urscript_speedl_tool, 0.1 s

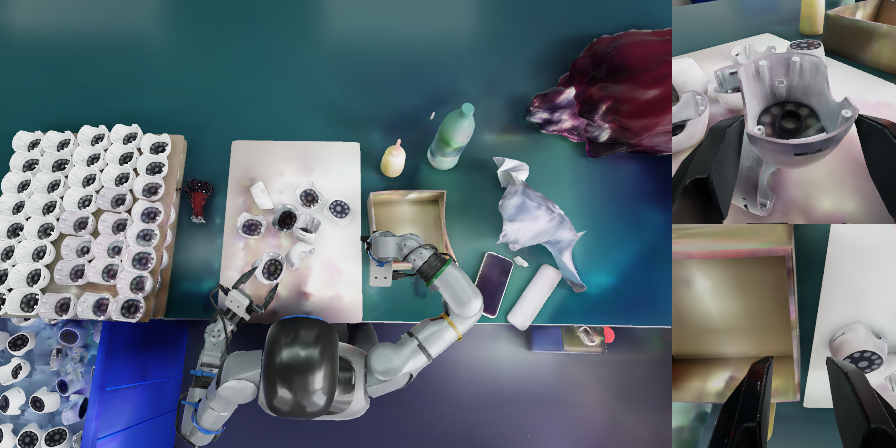R 93 953 243, 0 96 28, -100 0 2, 30. L -182 995 166, 58 12 80, 80 4 -59, 63. Camera 1087, -1 96 29, 100 1 0

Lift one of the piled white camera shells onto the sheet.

speedl(in_tool([0.000, 0.000, 0.000, 0.00, 0.00, 0.00]), a=5) # right
rq_move(160) # right
speedl(in_tool([0.003, -0.001, 0.001, 0.00, 0.02, 0.02]), a=5) # left
rq_move(188) # left
